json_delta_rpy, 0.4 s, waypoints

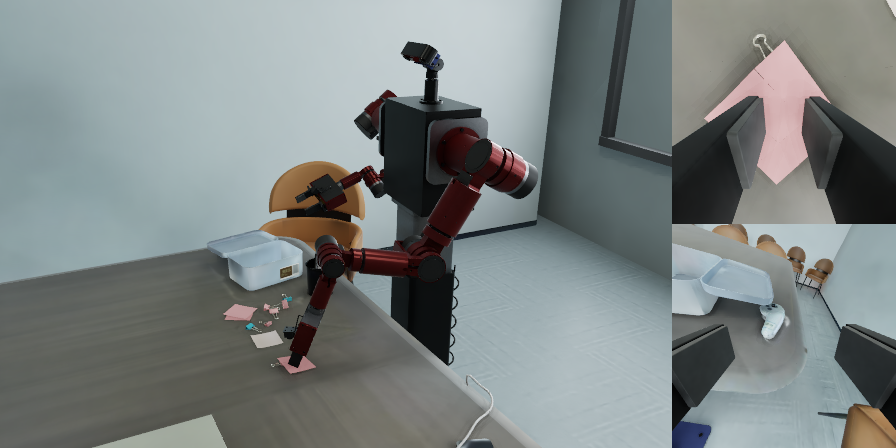R 284 -429 139, 92 0 -38, 11 -96 27, 78. L 560 397 22, 29 -18 -94, -50 -86 1, 26. Camera 939 1740 890, -32 -88 -34, -94 34 0

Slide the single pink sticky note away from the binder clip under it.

{"left": {"position": {"x": -8.2, "y": 0.8, "z": -6.0}, "rotation": {"roll": 0.0, "pitch": 0.1, "yaw": -0.1}}}
